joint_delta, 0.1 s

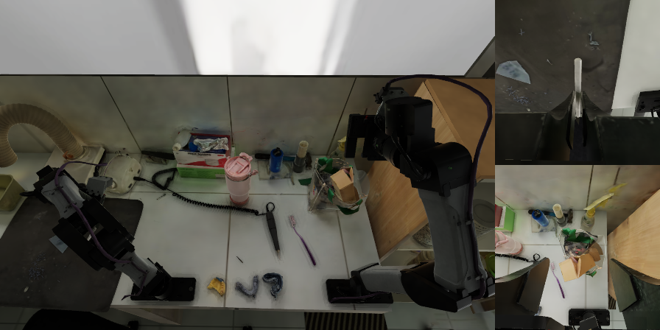R joints 20 76 116 -76 17 11, 276 -254 424, 83 -1 -55, 0 -100 1, 87. L joints 51 93 74 -65 7 62, 177 543 122, 15 0 -99, -19 -98 -3, 8. Camera -159 34 956, 57 1 -82, 1 -100 -1

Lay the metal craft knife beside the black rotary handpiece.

L361424398448504600492
